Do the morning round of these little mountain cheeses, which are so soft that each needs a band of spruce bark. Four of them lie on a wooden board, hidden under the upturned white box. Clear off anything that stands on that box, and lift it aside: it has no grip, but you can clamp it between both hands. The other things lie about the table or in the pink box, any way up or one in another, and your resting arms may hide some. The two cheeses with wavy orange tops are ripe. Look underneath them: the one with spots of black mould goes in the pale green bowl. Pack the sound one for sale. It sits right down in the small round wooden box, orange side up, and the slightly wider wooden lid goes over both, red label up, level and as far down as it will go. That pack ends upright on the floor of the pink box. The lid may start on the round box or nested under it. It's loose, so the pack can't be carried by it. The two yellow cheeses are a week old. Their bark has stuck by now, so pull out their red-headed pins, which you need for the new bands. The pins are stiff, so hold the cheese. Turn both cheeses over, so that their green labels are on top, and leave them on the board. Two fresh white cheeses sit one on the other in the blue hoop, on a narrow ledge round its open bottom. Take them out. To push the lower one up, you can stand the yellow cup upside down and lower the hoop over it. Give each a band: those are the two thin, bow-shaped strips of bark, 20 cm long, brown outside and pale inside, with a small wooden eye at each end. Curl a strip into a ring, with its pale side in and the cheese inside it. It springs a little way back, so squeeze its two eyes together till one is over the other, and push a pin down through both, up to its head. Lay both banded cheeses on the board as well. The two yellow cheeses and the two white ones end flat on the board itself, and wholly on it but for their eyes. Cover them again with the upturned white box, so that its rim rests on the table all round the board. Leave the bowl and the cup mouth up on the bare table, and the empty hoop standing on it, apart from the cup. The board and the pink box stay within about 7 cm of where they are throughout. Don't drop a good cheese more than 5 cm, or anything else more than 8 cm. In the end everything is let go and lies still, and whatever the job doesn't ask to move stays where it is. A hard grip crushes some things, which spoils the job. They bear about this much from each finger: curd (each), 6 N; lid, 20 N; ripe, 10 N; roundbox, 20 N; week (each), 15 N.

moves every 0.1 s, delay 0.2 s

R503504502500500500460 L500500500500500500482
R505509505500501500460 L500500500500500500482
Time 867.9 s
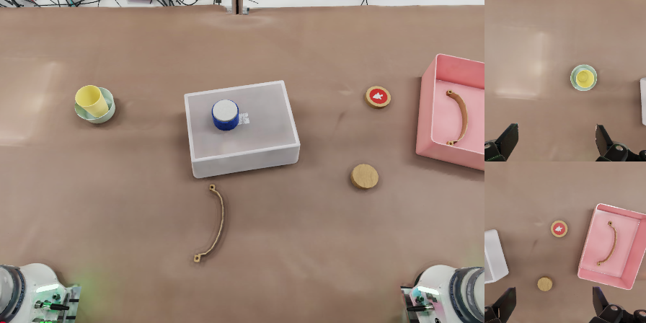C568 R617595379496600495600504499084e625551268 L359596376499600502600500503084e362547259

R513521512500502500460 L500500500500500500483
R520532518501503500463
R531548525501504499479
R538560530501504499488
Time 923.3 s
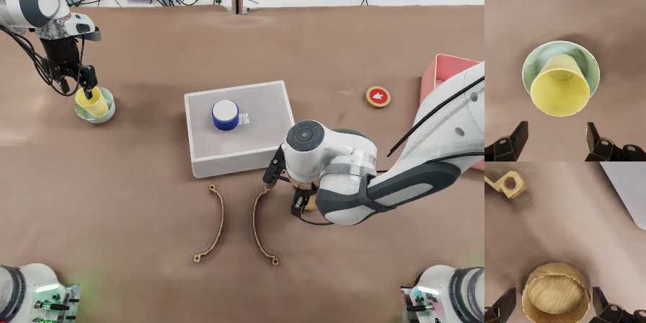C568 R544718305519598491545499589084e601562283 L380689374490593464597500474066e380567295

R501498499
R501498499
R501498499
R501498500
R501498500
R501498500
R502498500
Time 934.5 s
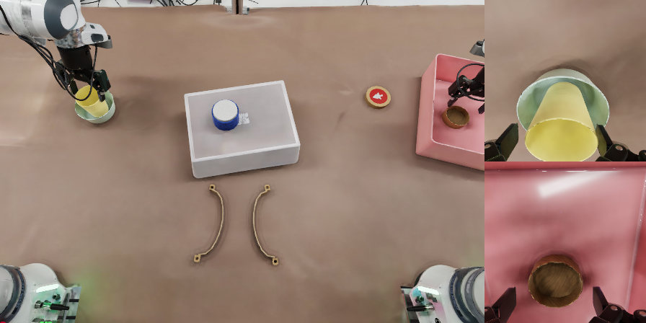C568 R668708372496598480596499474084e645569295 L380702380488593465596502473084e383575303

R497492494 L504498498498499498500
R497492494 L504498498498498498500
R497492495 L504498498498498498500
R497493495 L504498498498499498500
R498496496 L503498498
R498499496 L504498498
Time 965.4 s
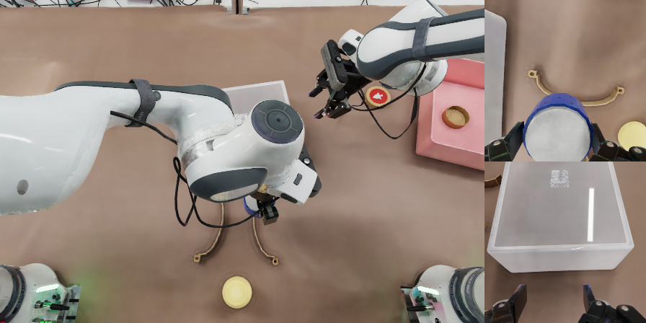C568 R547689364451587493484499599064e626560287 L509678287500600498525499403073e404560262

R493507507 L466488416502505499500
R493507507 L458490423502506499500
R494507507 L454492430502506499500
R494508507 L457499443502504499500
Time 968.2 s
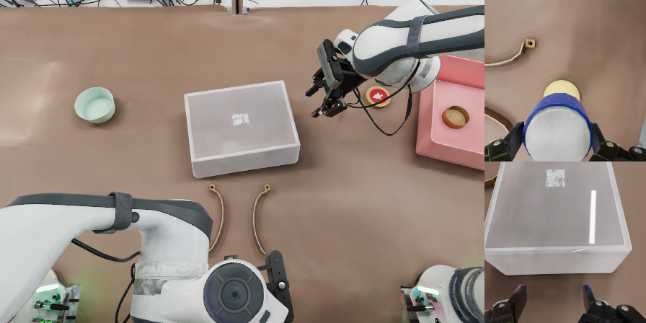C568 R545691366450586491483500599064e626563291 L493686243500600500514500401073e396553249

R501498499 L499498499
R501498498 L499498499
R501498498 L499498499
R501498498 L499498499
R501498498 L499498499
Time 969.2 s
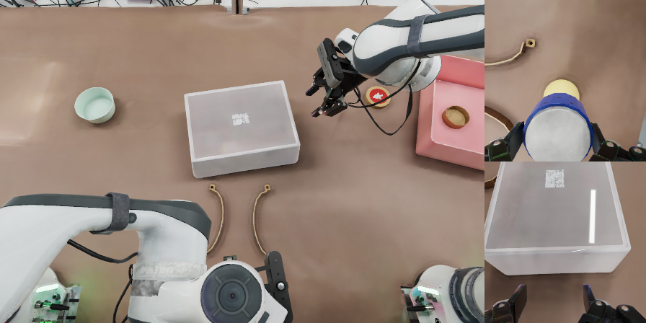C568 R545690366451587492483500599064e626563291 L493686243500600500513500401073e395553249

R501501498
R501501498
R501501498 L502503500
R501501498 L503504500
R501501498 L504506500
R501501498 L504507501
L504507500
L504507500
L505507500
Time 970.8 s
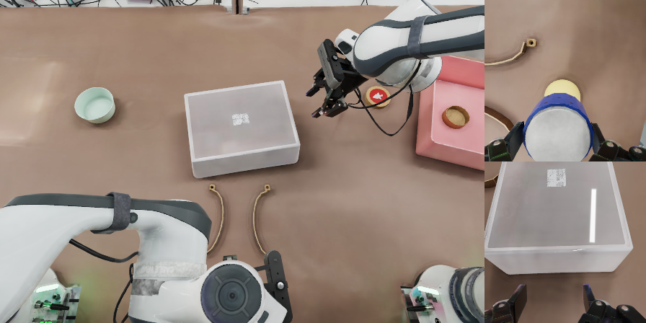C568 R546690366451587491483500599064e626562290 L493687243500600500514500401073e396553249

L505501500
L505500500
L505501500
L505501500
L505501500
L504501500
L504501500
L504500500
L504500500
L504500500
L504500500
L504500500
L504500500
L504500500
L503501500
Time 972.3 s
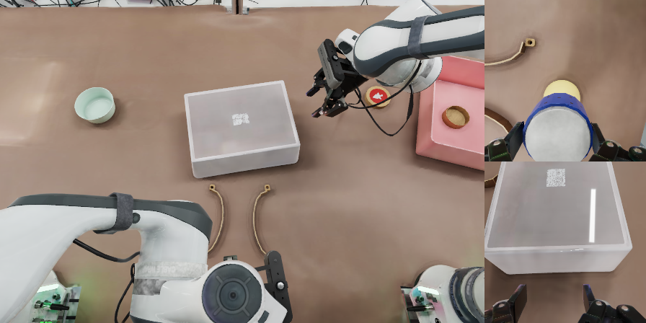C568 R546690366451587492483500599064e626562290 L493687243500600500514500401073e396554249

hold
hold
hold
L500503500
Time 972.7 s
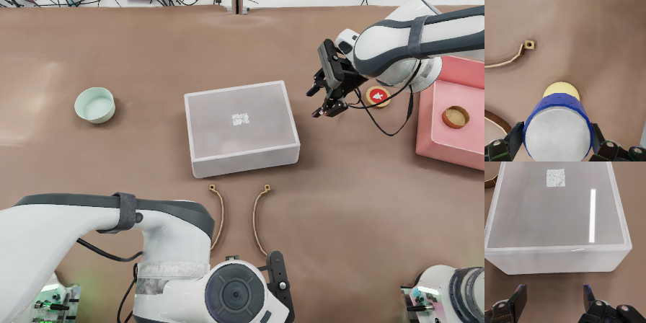C568 R546690366451587492484500599064e626562290 L494688243500600500514500401073e397554250

L500506500
L500510500
L500513500
L500516500
L500516501
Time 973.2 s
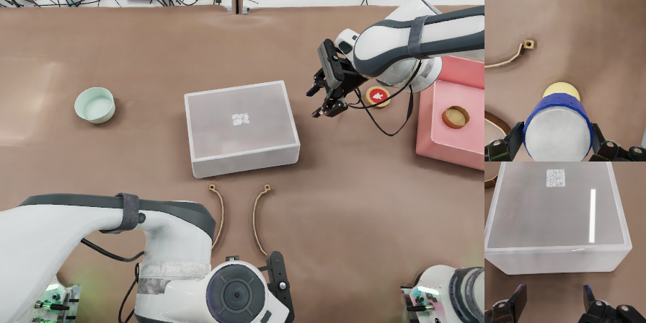C568 R546690366451587492484500599064e626562290 L494690243500600500513500401073e398555250

L500512501
L499511502
L499510501
L499511501
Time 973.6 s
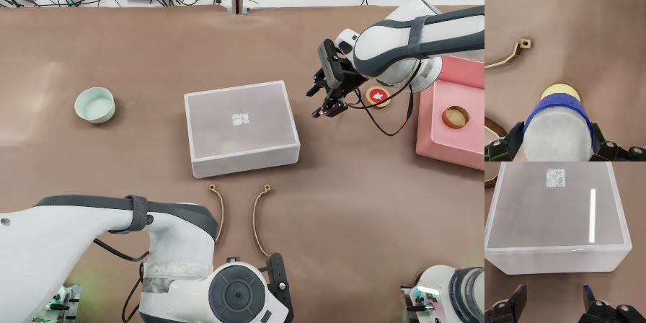C568 R546690366451587492484500599064e626562290 L494693243500600500513500401073e400556251

L499510501
L499511501
L499511501
L499509501
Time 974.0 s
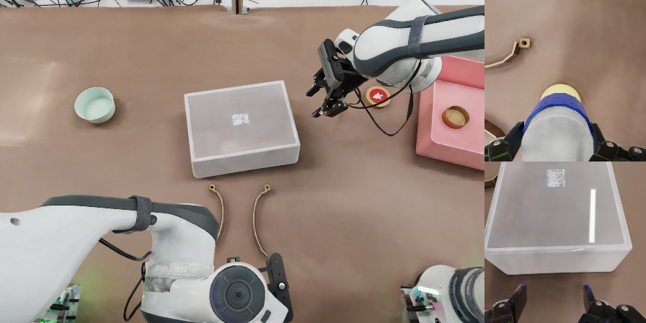C568 R546690366451587492484500599064e626562290 L494695243500600500513500401073e402556251

L499508501
L499506501
L499505501
L499504501
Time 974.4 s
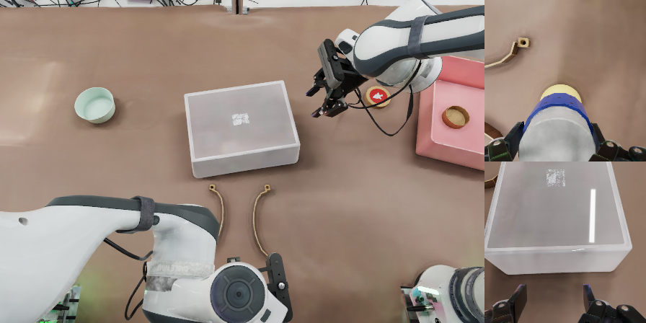C568 R546690366451587492484500599064e626562290 L494696243500600500513500401073e403557252

L499504501
L499504501
L499503501
L498502500
hold
L498499500
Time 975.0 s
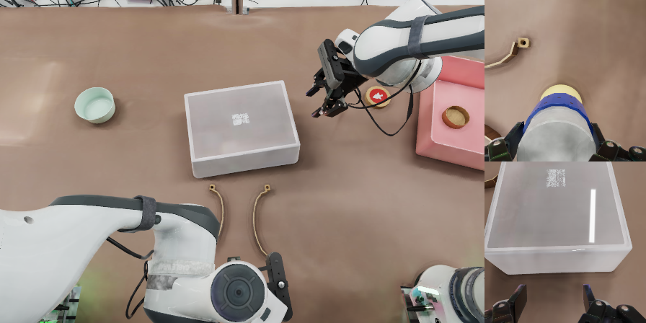C568 R546690366451587492483500599064e626562290 L494697243500600499514499401073e403557252

L498499500
L498499500
L498499500
L498499500
L498499500
L498498500
L498498500501500500511
L498498500501500500511
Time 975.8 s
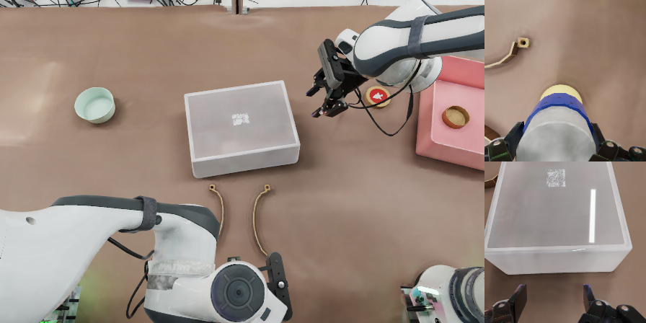C568 R546690366451587492483500599064e626562290 L494698243500600500514500401073e404558252

L498498500500500500511
L498498499
L498498499
L498498498
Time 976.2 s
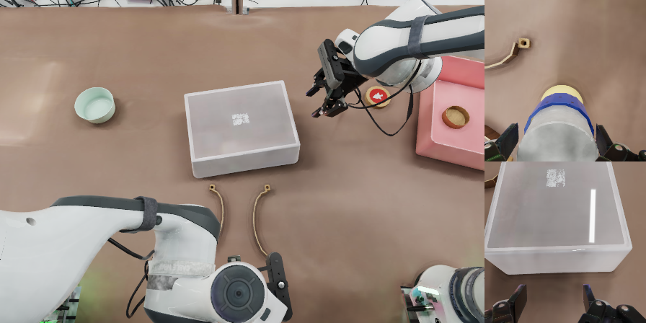C568 R546690366451587492483500599064e626562290 L495698244500600500513500401084e403557252

L498498498
L498498498
L498498498
L498498498
L498498498
L498493498
L498488498
L498475498
L497463498
L497454501
L498449504500501500500
L507457525500501497500
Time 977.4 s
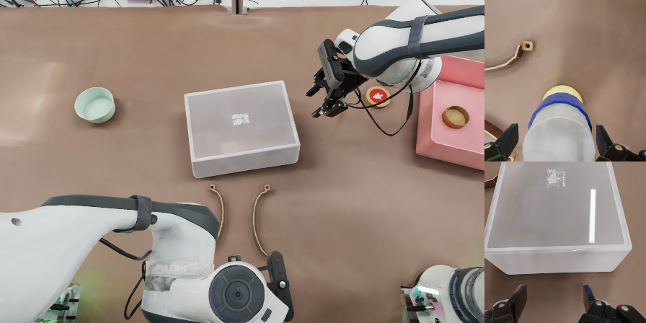C568 R546690366451587492483500599064e626562290 L495693244501600501514501401084e401556251

L515467544500501495500
L523482563499501494500
L528494576499500493500
L527501582498500493500
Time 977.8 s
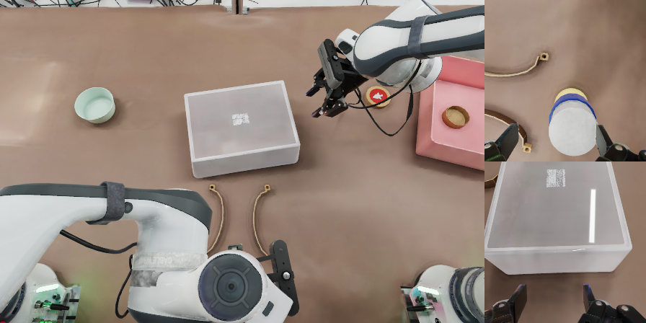C568 R546690366451587492483500599064e626562290 L497681251506600503514502401084e394553250

L525507583498501492500
L517510582498501492460
L509510582499501492460
L497509580499501492460
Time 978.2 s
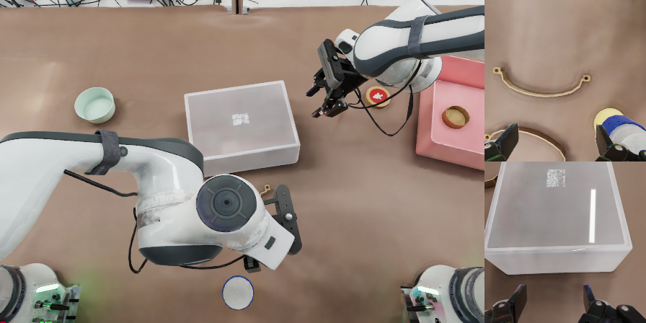C568 R546690366451587492483500599064e626562290 L503679276514599505515502401084e394553256

L488507580499501491460
L479506578499501491460
L470507577500501491460
L462508573500501491469
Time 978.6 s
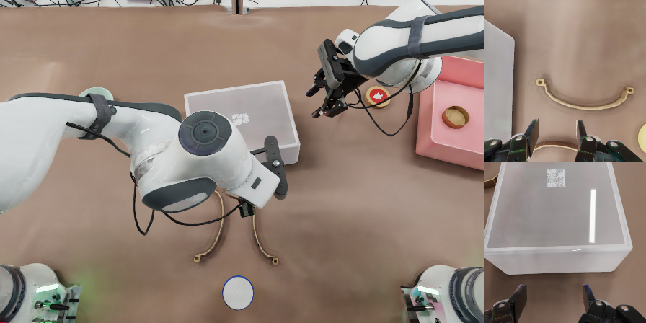C568 R546690366451587492483500599064e626562290 L501680301522597505516501401036e394555263

L457508569500501491484
L450507562501501491500
L445506556501501491500
L437505547501501491500
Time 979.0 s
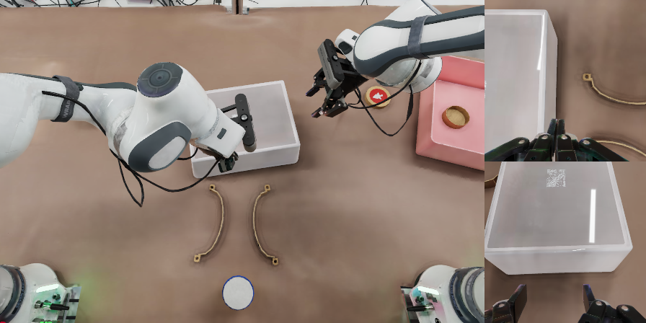C568 R546690366451587492483500599064e626562290 L490682325531595506516501401000e390555269

L431503539501501491500
L427500529502500492500
L426498521502500492500
L433498514503501493500
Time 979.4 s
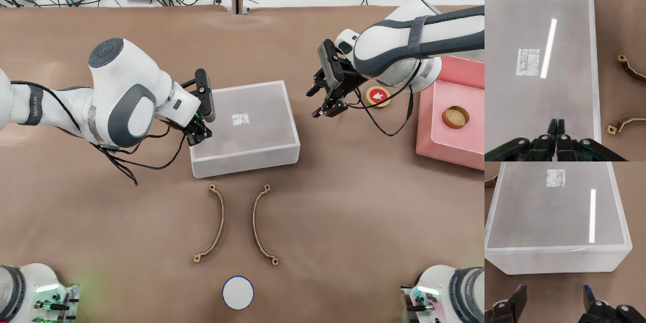C568 R546690366451587492483500599064e626562290 L472685342540592506517499401000e384555273

L441499509502501493500
L456503504501501495500
L469507501500502495500
L485508497500502496500
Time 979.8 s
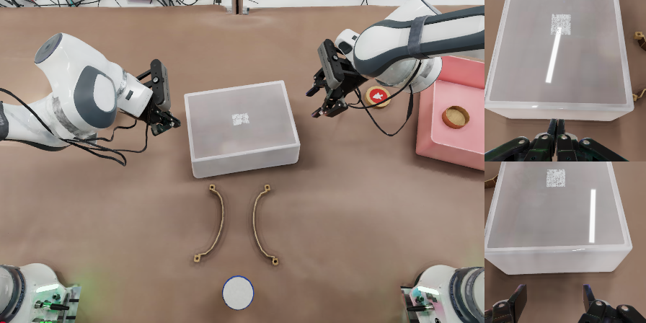C568 R546690366451587492483500599064e626562290 L451686350546589509518500402000e378552272

L495508496500502497500
L502506495500502497500
L504504496
L504503498
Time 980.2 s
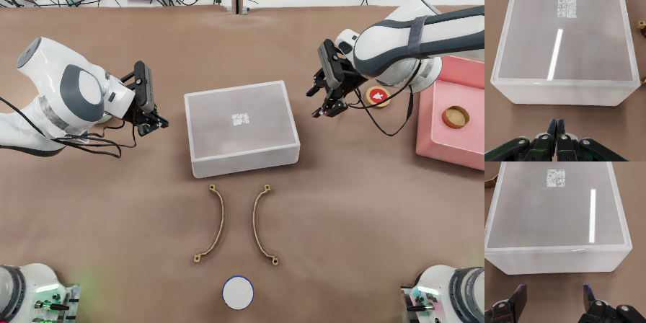C568 R546690366451587492483500599064e626562290 L444689350548587509518501402000e376552272

L503503499
L502503500
L502503500
L502503500
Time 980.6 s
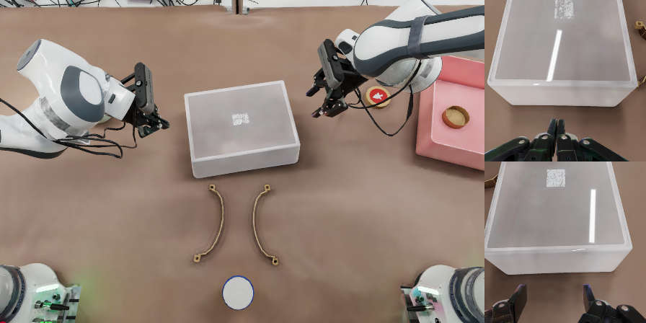C568 R546690366451587492483500599064e626562290 L445689349548587509517501401000e376552272

L502503500
L502502500
L502501501
L503499501
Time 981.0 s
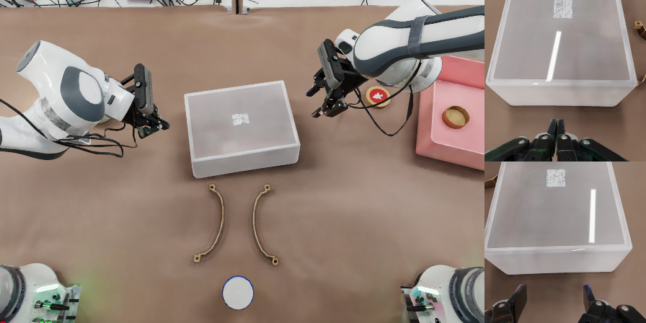C568 R546690366451587492483500599064e626562290 L445689349549587509516501401000e376552272

L503498502
L503498502
L502498502
L502498502
R496503499 L506501503
R492506498 L510504503
R484513496 L519510505
R478518495 L525515507
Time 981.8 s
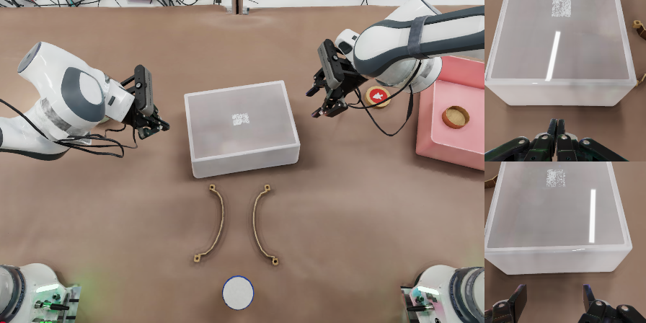C568 R545691366451587492484500599064e626563291 L445690348549587508516500401000e376553274

R480517495 L524514508
R481515496 L525514509
R484513498 L524512509
R488510499499502498500 L522508509
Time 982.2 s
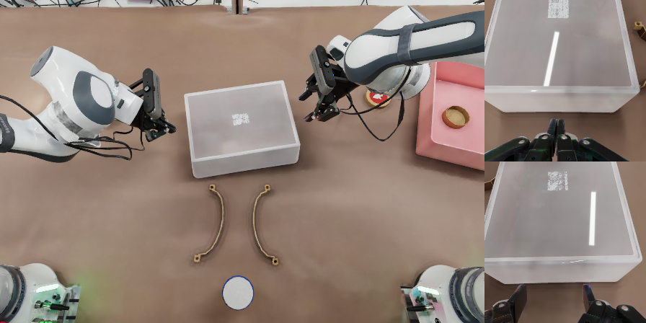C568 R539695364449586492482499598064e625565294 L450694348550587507516499401000e378555278

R489508499499502498500 L521505508
R490506499500502497500 L519502507
R491504500500502497500 L518500506
R492504500500501497500 L517500506
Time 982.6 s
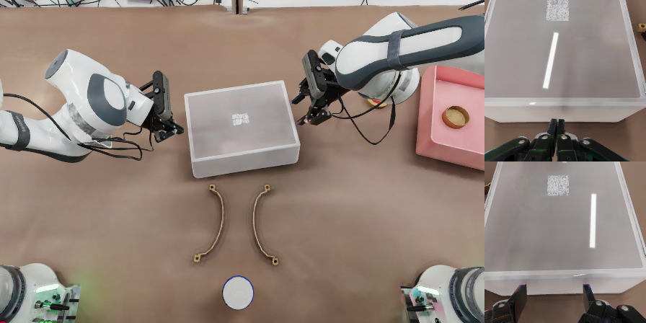C568 R535696363448585491483500599064e624567296 L454697349550586507515499401000e380557281

R495503500500501497500 L514499505
R494503499 L514499505
R491503498 L517499505
R491503498 L517499505
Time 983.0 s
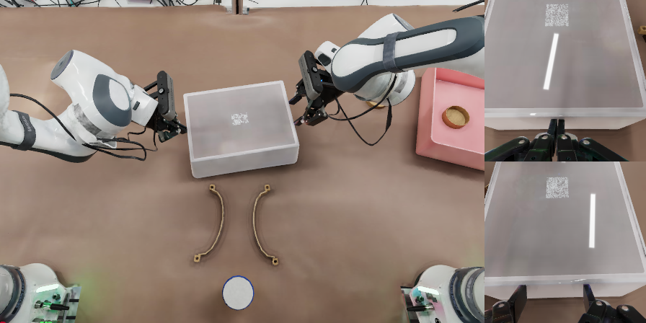C568 R534697363449585492484499599064e623567296 L456697350550586507515500401000e380558282

R491503498 L517499505
R491503498 L517499505
R491502498 L517499504
R491502498 L517499504
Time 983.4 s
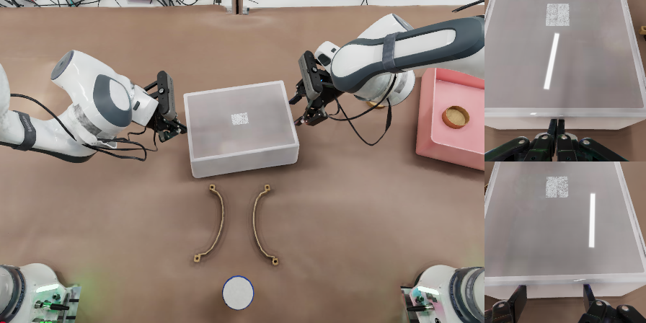C568 R534697363449586492484499599064e623567296 L456697350550586508515500401000e380558282

R491502497 L517499504
R491501497 L517499504
R491501497 L517499504
R491501497 L517499504
